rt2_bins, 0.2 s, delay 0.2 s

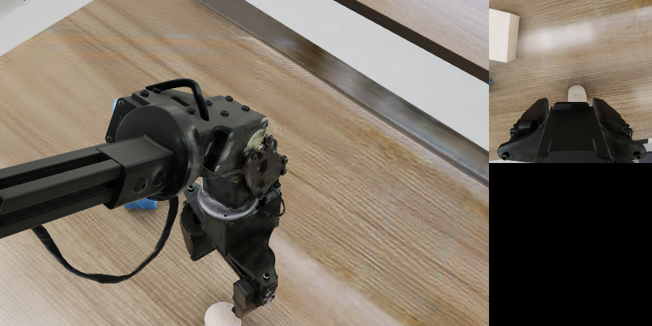R 255 35 77, -2 1 -100, -18 -98 0, 51. Camera 42 -189 596, 45 43 -78, 69 -72 0

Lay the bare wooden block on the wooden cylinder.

0 144 142 125 127 128 120 0
